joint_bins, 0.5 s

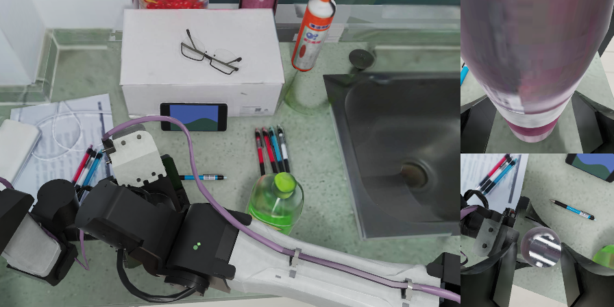R joints 70 101 90 -37 38 30, 239 77 216, 75 28 -59, 39 -92 6, 50. L joints -19 114 21 80 67 11, 242 63 57, 6 -99 -9, -100 -7 2, 87. Camera 3 0 805, 47 -8 -88, -4 -100 7

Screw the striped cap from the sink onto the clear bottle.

128 128 127 129 128 128 149 128 129 128 129 128 128 255
